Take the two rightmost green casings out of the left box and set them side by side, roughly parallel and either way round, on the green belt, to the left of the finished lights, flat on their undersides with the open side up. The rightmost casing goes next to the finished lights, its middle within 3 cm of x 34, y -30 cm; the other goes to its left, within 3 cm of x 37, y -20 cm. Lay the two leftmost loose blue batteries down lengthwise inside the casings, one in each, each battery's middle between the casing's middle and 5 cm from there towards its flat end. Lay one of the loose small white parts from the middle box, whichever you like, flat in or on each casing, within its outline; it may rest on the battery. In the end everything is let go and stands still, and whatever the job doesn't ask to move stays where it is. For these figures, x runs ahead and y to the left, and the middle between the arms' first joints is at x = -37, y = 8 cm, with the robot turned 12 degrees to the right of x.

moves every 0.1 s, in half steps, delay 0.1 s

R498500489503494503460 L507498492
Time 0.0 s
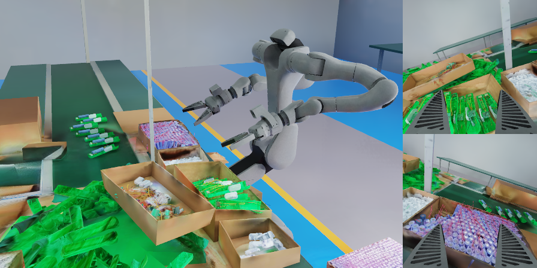C520 R483662761415540465453472584119e640621799 L524654643412535469478528594119e676593642

R494500475505488504460 L512496485
R489502445512472509460 L529496468
R482502421519460513461 L541494451e554456578
R485496390525446518471 L562494429e574466640
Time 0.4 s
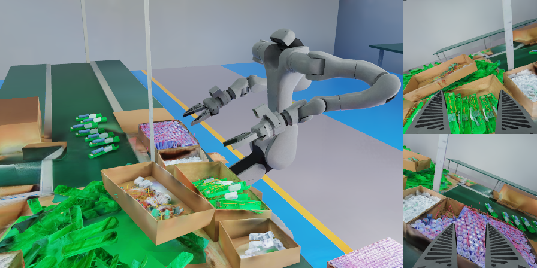C520 R482663751421539453440464571042e632628807 L528652639411535471480528594119e681588650

R490492371533434521494 L575486406
R499492365539430521500 L583484396500494500500
R502490367542432520500 L582484400e521482604
R508488369543432522500 L567486416e510498576
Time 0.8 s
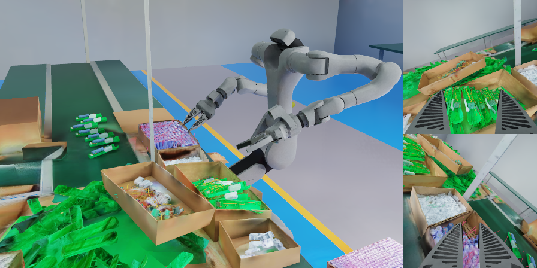C520 R483664727441545433422446532035e608642821 L541649623411535471480528594119e690582671

R505486376544432525500 L553486432
R507484383545434527500 L534490455
R499478393545436529500 L522494474e499530536
R501476400542436530500 L510498489e499544544
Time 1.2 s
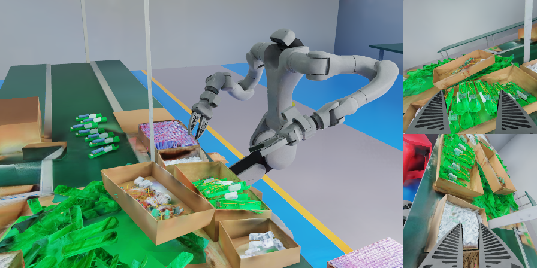C520 R492666699474564427430436468035e556648823 L550647612411535471480528594119e692582680

R504474397543432533500e268438406 L504498489
R507468396544430536500e276408385 L500496496
R508468396547428539500e280364369 Le495540532
R511468400552428545500e288314353 Le491552541
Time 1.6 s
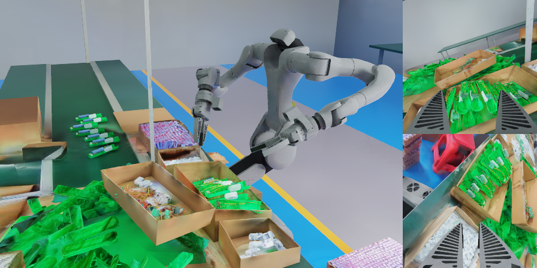C520 R498667684491578438457440432035e524639810 L551647611411535470479528594119e691587685

R511466406555428552500e307262331 L500496496
R507470417563430562500e345224302
R501472423567430572500e399206273 Le488546534
R495480434569434583500e463204249 Le485556541
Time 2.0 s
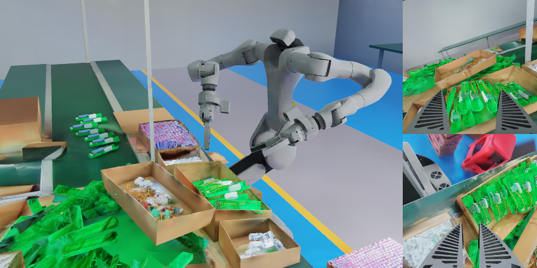C520 R507668670495591458497458409035e500612785 L551647611411535470479528594119e691592689

R492486440569438590500e536226240 L500498496
R494504442554452578500e583310275
R502524443539464561500e608396318
R513538447521478535500e588468383 Le488536527
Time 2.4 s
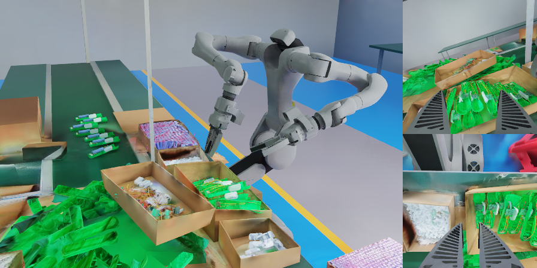C520 R507672660459591490539507408035e502577747 L551647610411535469479528594119e689598693

R521544454508490514500 Le486536527
R514536473 L499496497
R514528486e520494480
R505516491e512484490
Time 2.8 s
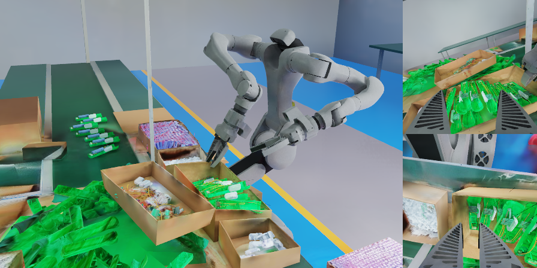C520 R510680654455589491542513410035e512576734 L551647610411535469479528594119e688601695

R498498493
hold
hold
hold
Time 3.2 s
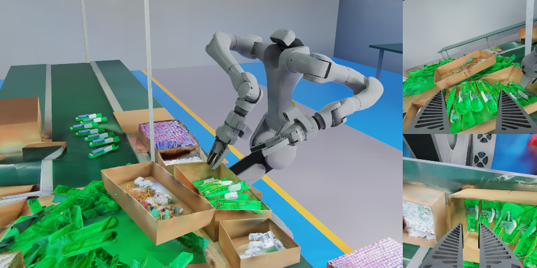C520 R510679653454589491542513410035e513574733 L551647610411535470479528594119e688602696

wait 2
R498508499
R496516500500498500500
R494534500498496499500
R492548499498494499500e497514501
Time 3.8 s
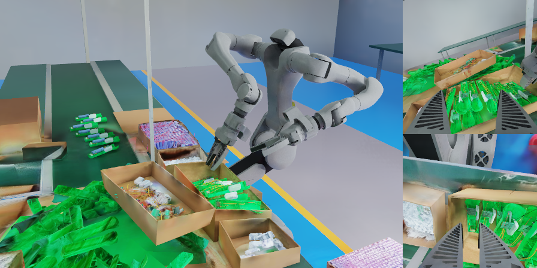C520 R509683653454588490544512411035e513575733 L551647611411535470479528594119e688602696

R495548502e501516498
R500540500
R503532499
R505526498
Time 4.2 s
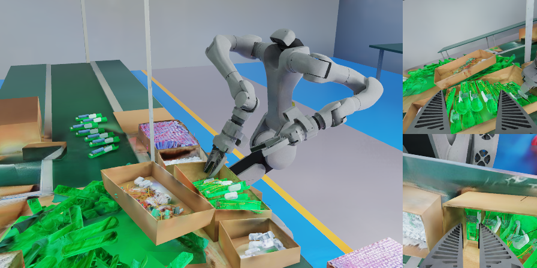C520 R508690653455588489545512412035e513578733 L551647611411535470479528594119e688602696

R502524501
R501522503
R500516504
R500514506
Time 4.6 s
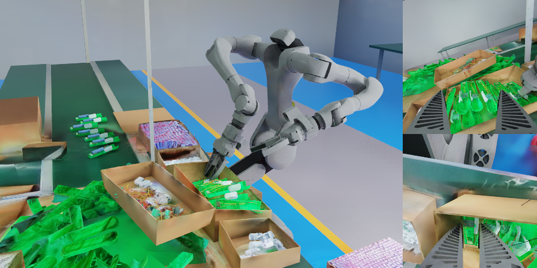C520 R508693652455588488545511412035e514580732 L551647611411535470479528594119e688602696

R500510506
R499508508
R499508508503500499495e496512505
R500506506503500499495
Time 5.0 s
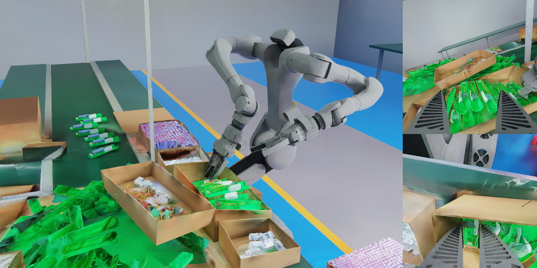C520 R508694652455588488545511412034e514581732 L551647611411535470479528594119e688602696

R502506507503500499492
R502506505503500499492
R502506505501500498495
R502506505500500500495
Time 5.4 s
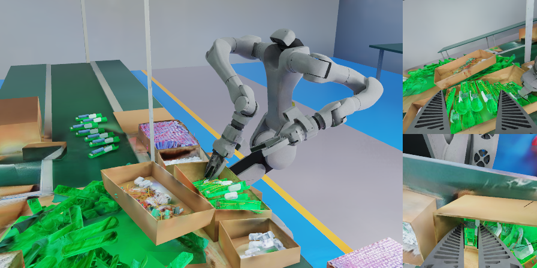C520 R508694653455588488546512412029e514582732 L551647611411535470479528594119e688602696

R502504505500500500506
R503506503
R503506503
R502506505
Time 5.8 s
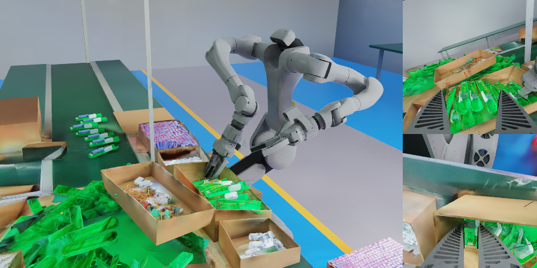C520 R508694653455588488546511412029e513581733 L551647611411535470479528594119e688602696

R502506505
R503504503
R503504503
R502506505
R502506505
R503504503
R503504503
R502506505
R502506505
R503498503
R503492503
R503474503
R502456501
R499434497
R499422497
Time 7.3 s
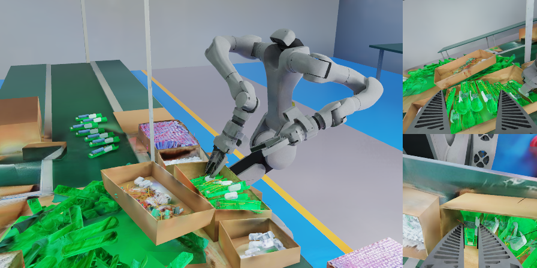C520 R509687653455589488546512412029e512576734 L551647611411535470479528594119e688602696

R490404503
R486390510
R460420545
R437460579e464418570
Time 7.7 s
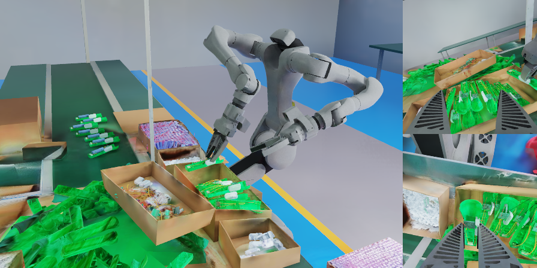C520 R507669656455589488546512412029e509564740 L551647611411535470479528594119e688602696

R425484600e462418586
R418482602
R419490609
R418492606
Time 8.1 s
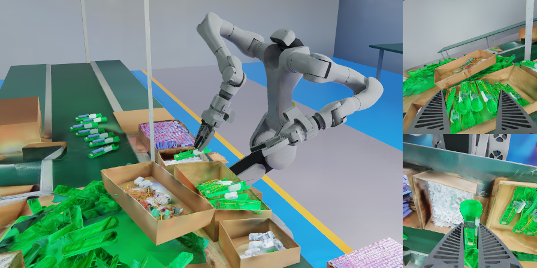C520 R492668678455589489546513412029e502552757 L551647611411535470479528594119e688602696

R421492605
R423492604e488466613
R420494596
R414492588500498500500
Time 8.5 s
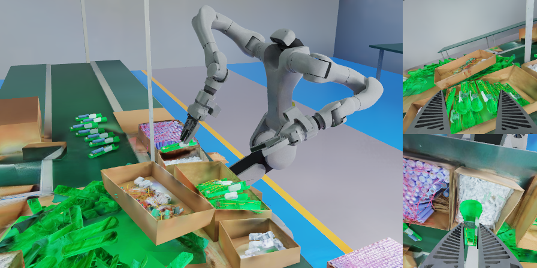C520 R478669698455589489546512412029e498547776 L551647611411535470479528594119e688602696

R403494573
R392494560e499514585
R380496547e497526565
R378504542
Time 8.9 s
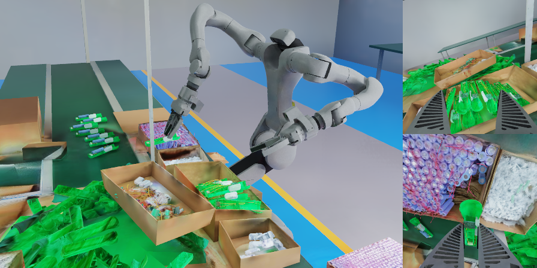C520 R454668713455589489547513413029e497547794 L551647611411535470479528594119e688602696

R375508537
R374508536
R373510538
R375514539e484548496
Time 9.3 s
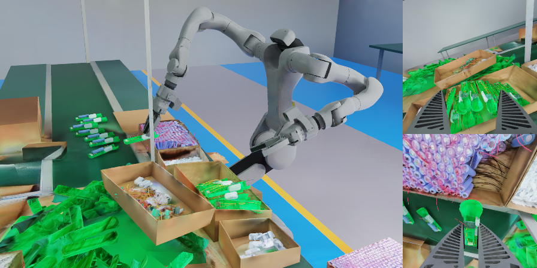C520 R428668720455588488547512412029e496553797 L551647611411535470479528594119e688602696

R384532532e478560483
R395548525
R415576511
R429596497
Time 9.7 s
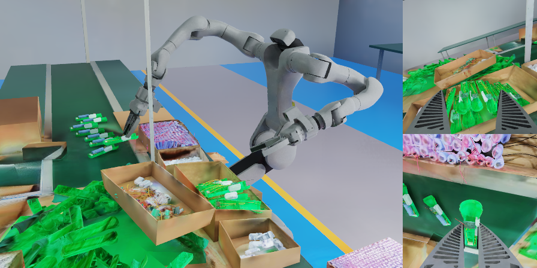C520 R405675725454588488546512412029e492564792 L551647611411535470479528594119e688602696

R454602492
R471594491
R489574496
R503560499
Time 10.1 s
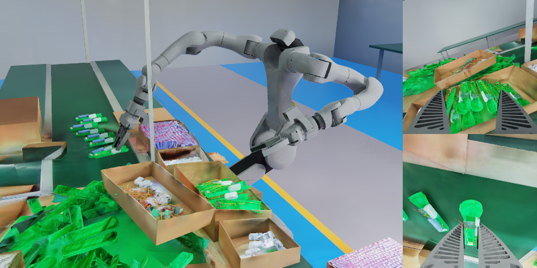C520 R397691723455589489546512412029e490578783 L551647611411535470479528594119e688602696

R504540501
R502526501
R501516503
R501512503
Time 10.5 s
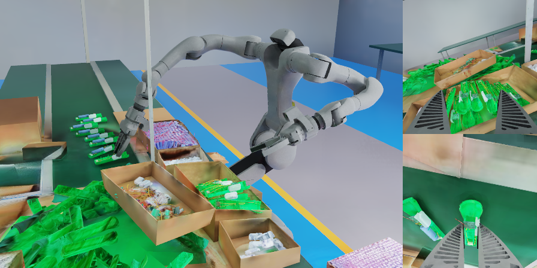C520 R397697723455589489546512412029e490582781 L551647611411535470479528594119e688602696

R501508503
R499506502
R499506502500500500514
R501506503500500500510e499510508
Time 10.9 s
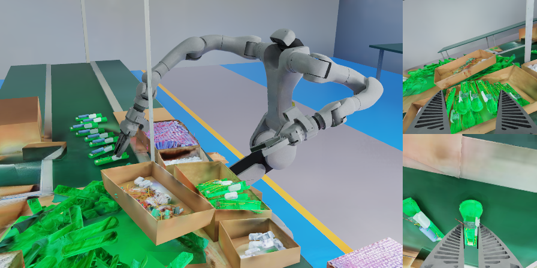C520 R397697723455589488546512412034e490583781 L551647611411535470479528594119e688602696

R501506503500500500505
R504508508
R500502504
hold
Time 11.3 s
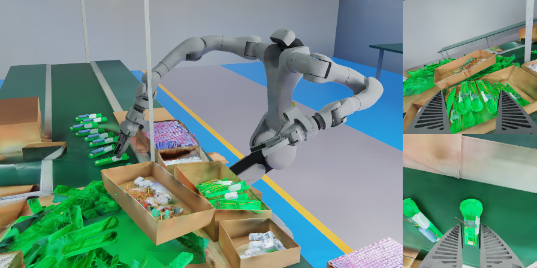C520 R397697723455589488546512412039e490584782 L551647611411535470479528594119e688602696

hold
hold
hold
hold
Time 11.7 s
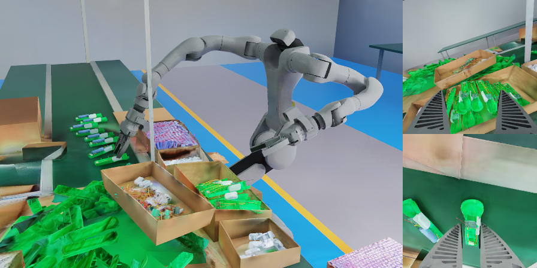C520 R397697723455589488546512412039e490584782 L551647611411535470479528594119e688602696

R501490498
R501480498
R499452497
R499430497
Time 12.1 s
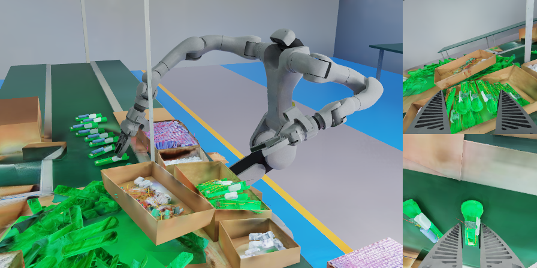C520 R398695724456589489547513412039e490580784 L551647611411535470479528594119e688602696

R521414495
R543408494
R576412490
R600422490
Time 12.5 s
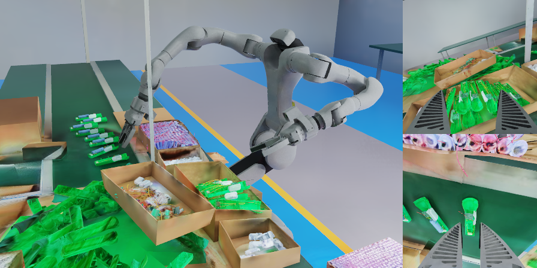C520 R408681724456589490547513413039e491569792 L551647611411535470479528594119e688602696

R615436478493500502495e520456573
R614446469490502503495e519476565
R618470465487506500492
R618478452483506500492
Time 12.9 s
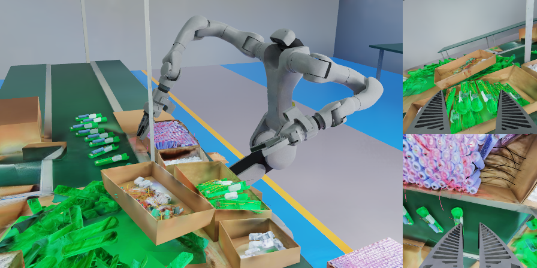C520 R433672719455588486545509411031e494562803 L551647611411535470479528594119e688602696

R617484443483508500492
R617488439483508500492
R611494430485506501492e488526481
R611500426488506498493e482532457
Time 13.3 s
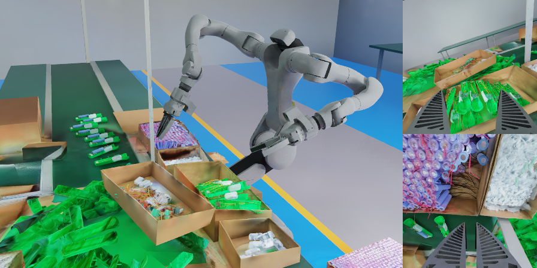C520 R456668706453586478541499409017e494563802 L551647611411535470479528594119e688602696

R605508417489504496500
R602510410491504497500
R596510401492504499500
R592510395494502500500
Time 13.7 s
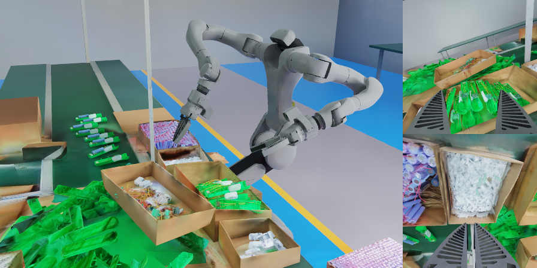C520 R473668690453584474538492408013e492567790 L551647611411535470479528594119e688602696

R589510392494502498500e511510367
R587508391494502498500e524504366
R585502386494502500500
R586506389494502500500
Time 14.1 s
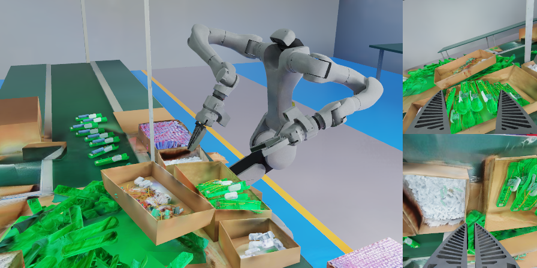C520 R492668665453583470535487407013e495571762 L551647611411535470479528594119e688602696

R575526406
R563542423496500499500e550518410
R546550445e545514431
R527544457
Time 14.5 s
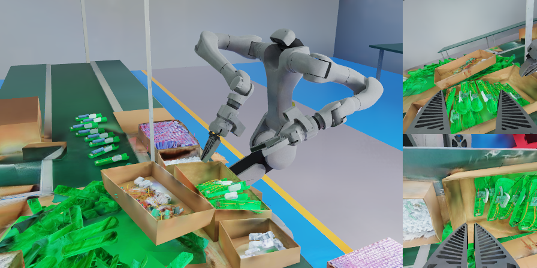C520 R503674650453583469535484407013e502576746 L551647611411535470479528594119e688602696

R516536474
R512528485
R505514493
R501504496
